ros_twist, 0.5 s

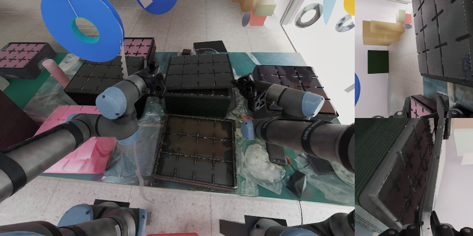R 609 -201 235, 68 64 -36, 19 31 93, 18. L 564 156 328, 90 -19 -39, -40 1 -92, 38. Camera 66 1 750, 53 9 -84, 9 -99 -4

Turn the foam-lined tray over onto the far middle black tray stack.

right_twist: {linear: {x: -0.006, y: -0.001, z: -0.012}, angular: {x: -0.06, y: -0.04, z: 0.00}}
right_gripper: {position: 0.000}
left_twist: {linear: {x: 0.000, y: 0.000, z: 0.000}, angular: {x: 0.00, y: 0.00, z: 0.00}}
left_gripper: {position: 0.038}
